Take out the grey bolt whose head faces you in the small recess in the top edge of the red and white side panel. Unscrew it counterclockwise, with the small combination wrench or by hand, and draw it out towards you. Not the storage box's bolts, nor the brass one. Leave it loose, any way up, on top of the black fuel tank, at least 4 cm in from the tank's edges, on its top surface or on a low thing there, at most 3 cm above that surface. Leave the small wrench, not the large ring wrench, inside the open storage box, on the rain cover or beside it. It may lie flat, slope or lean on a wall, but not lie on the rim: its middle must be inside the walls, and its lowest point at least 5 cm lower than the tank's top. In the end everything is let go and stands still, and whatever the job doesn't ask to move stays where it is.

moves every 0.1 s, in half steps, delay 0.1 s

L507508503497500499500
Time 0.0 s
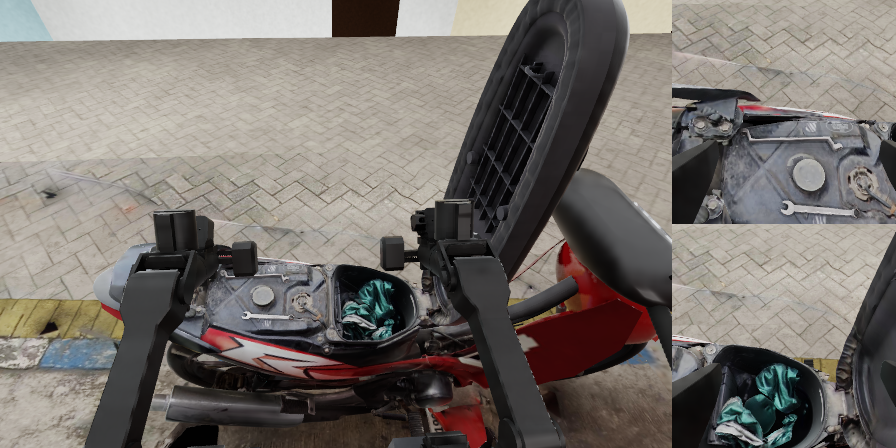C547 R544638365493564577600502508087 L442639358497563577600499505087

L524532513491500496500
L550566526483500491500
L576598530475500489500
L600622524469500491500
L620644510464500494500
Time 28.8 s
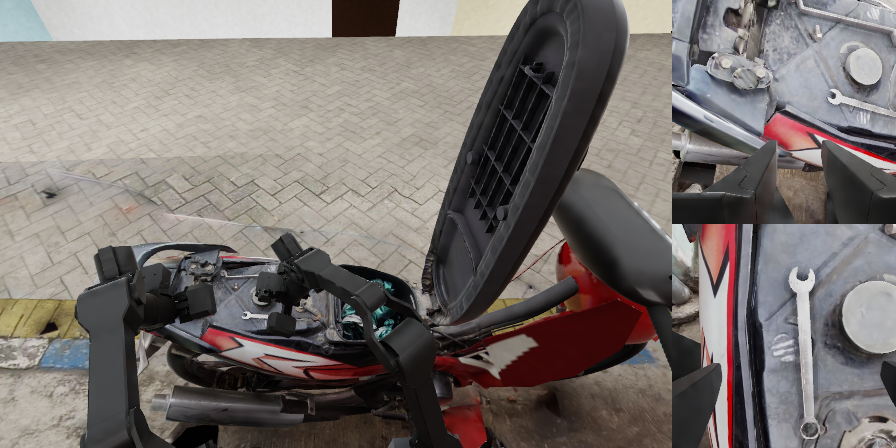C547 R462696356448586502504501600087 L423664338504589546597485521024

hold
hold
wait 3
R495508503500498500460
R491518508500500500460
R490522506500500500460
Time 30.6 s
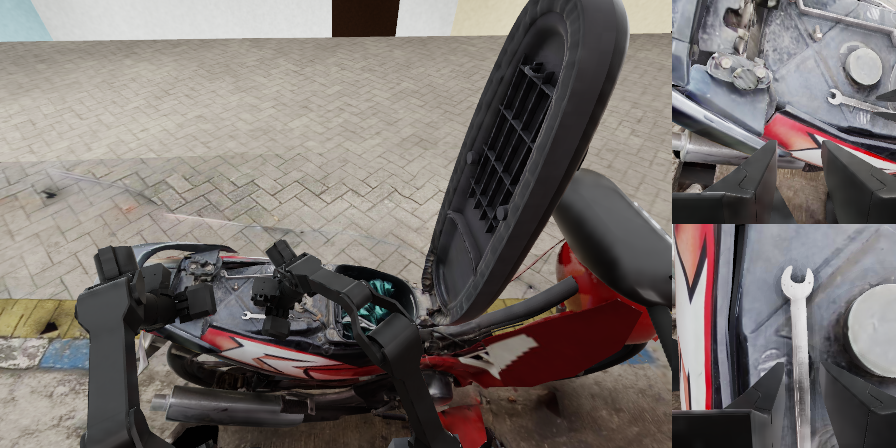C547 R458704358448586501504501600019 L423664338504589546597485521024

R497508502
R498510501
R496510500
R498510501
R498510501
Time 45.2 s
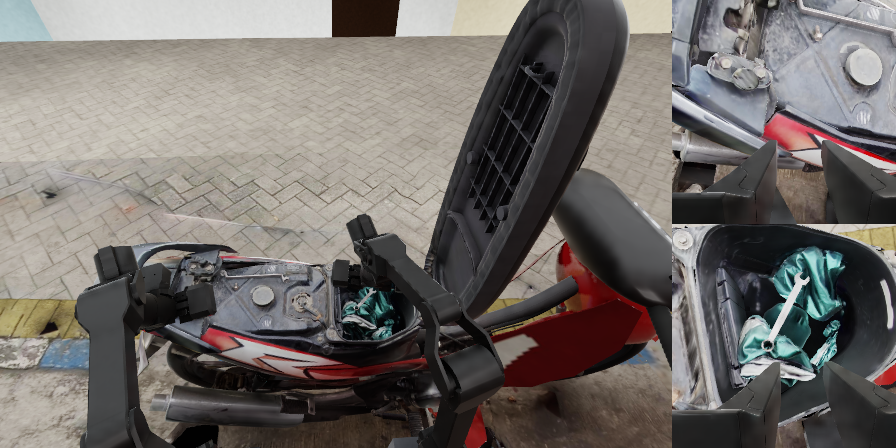C547 R524686370503594534599501489023 L423664338504589546597485521024

hold
hold
hold
hold
hold
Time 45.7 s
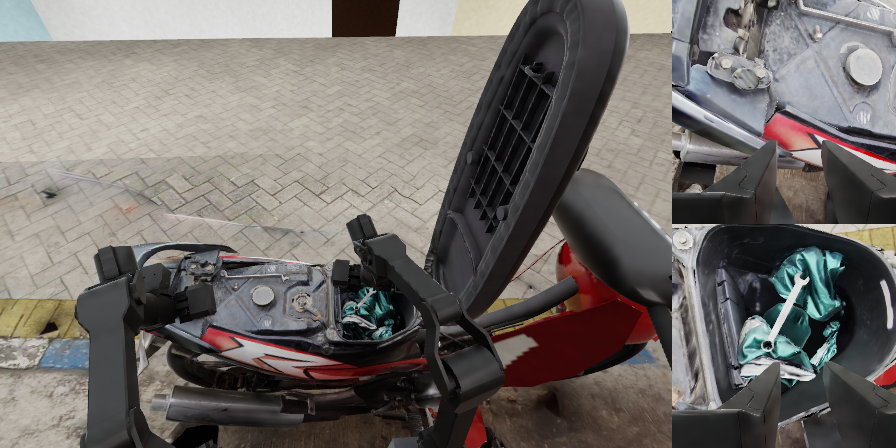C547 R524686370503594534599501489023 L423664338504589546597485521024

done
